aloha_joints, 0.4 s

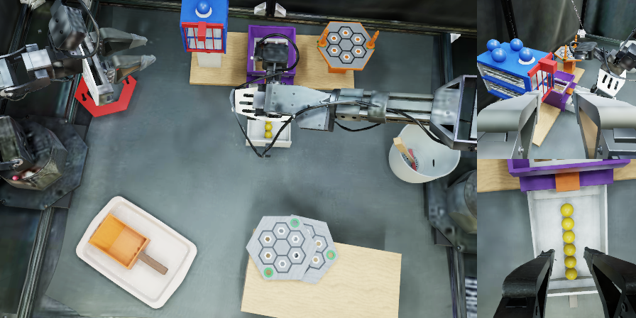R joints -10 26 -3 -22 64 89, 149 -16 63, 34 0 -94, 1 -100 0, 30. L joints 30 -55 61 9 8 -9, 151 214 270, 49 -83 -27, -86 -51 0, 29. Camera -225 24 916, 29 2 -96, 10 -99 1
[0.519, -0.957, 1.072, 0.150, 0.141, -0.153, 0.45, -0.181, 0.450, -0.055, -0.388, 1.114, 1.551, 0.45]

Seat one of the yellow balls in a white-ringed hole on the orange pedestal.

[0.519, -0.957, 1.072, 0.150, 0.141, -0.153, 0.46, -0.183, 0.478, -0.032, -0.386, 1.076, 1.563, 0.52]
